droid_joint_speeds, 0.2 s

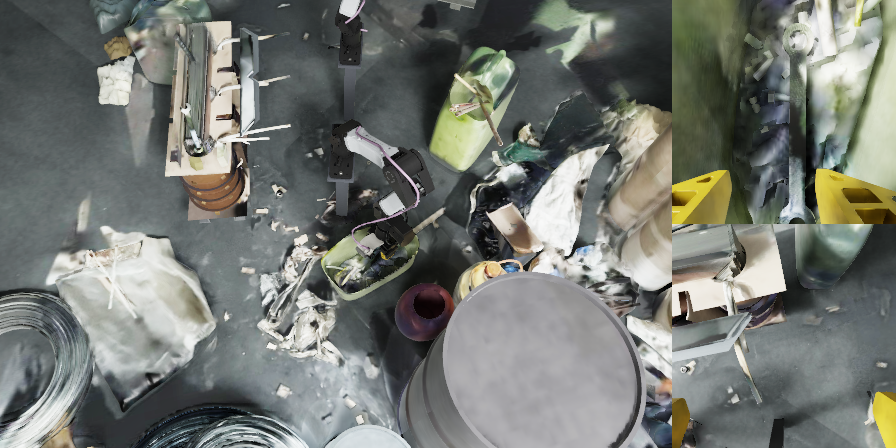R joints -13 77 98 -82 -7 -10, 279 -275 718, 50 0 -87, -1 -100 -1, 94. L joints 131 154 43 28 13 84, -140 446 154, 8 23 -97, 73 -68 -10, 44. Camera -50 1163 1759, 3 -45 -89, -100 -7 0

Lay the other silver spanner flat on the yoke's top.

[0.00, 0.00, 0.00, 0.00, 0.00, 0.00, 0.00, 0.00, 0.13, 0.09, 0.02, -0.02, -0.03, 0.53]
